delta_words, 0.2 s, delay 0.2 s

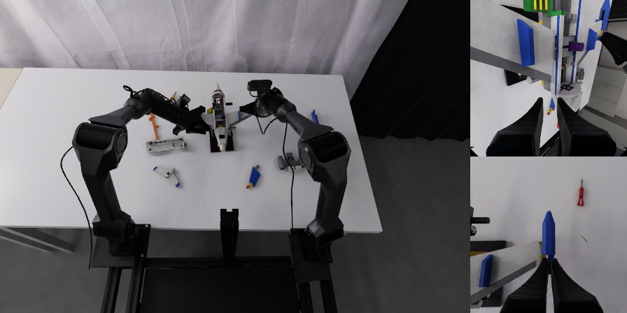R 110 788 645, -5 86 51, 100 1 8, 4. L -91 782 556, 74 68 2, 67 -74 6, 16. Camera 918, 2 87 49, 100 -2 0

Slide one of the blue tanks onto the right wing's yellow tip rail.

R right 1 near 13 cw 1 close 2 L right 0 close 1
